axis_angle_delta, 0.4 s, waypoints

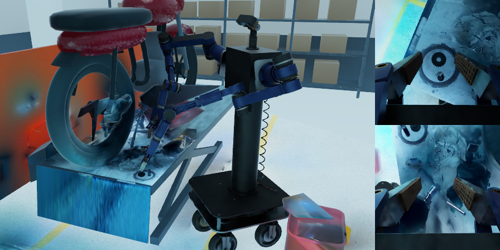R 480 -166 118, 33 28 -90, 64 -77 0, 57. L 603 52 58, 44 -15 -89, -34 -94 0, 58. Camera 939 1675 891, -32 -88 -34, -94 34 0

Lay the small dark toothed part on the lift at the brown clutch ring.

right gripper: 6.0
left position: -0.5 0.1 2.5; rotation: 0.21 0.71 -0.67 2.2; gripper: 7.0
